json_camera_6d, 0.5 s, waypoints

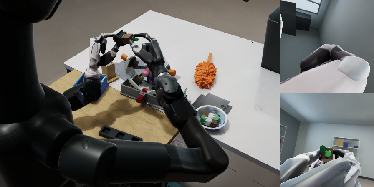R -25 -177 898, -81 -58 -7, 44 -70 57, 22, tips -14 91 166, -12 130 173, -20 98 121, -39 101 117, -57 106 111. L -80 -188 965, 88 -45 -13, -45 -73 -52, 18, tips 8 103 163, 7 145 175, 24 114 117, 31 107 108, 55 106 110. Camera 834, -2 -76 -65
{"right": {"position": [-0.025, -0.177, 0.898], "rotation": [0.374, -0.430, -0.822, 0.443, -0.696, 0.566], "gripper": 0.022, "thumb": [-0.014, 0.091, 0.166], "index": [-0.012, 0.130, 0.173], "middle": [-0.020, 0.098, 0.121], "ring": [-0.039, 0.101, 0.117], "little": [-0.057, 0.106, 0.111]}, "left": {"position": [-0.080, -0.188, 0.965], "rotation": [-0.140, -0.517, 0.845, -0.448, -0.728, -0.519], "gripper": 0.018, "thumb": [0.008, 0.103, 0.163], "index": [0.007, 0.145, 0.175], "middle": [0.024, 0.114, 0.117], "ring": [0.031, 0.107, 0.108], "little": [0.055, 0.106, 0.110]}}

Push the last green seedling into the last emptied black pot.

{"right": {"position": [-0.027, -0.178, 0.915], "rotation": [0.370, -0.432, -0.822, 0.454, -0.688, 0.566], "gripper": 0.000, "thumb": [-0.014, 0.091, 0.166], "index": [-0.012, 0.130, 0.173], "middle": [-0.020, 0.099, 0.121], "ring": [-0.039, 0.101, 0.117], "little": [-0.057, 0.106, 0.111]}, "left": {"position": [-0.081, -0.188, 0.967], "rotation": [-0.154, -0.507, 0.848, -0.449, -0.729, -0.517], "gripper": 0.000, "thumb": [0.008, 0.102, 0.163], "index": [0.007, 0.144, 0.175], "middle": [0.024, 0.114, 0.117], "ring": [0.031, 0.107, 0.108], "little": [0.055, 0.106, 0.110]}}
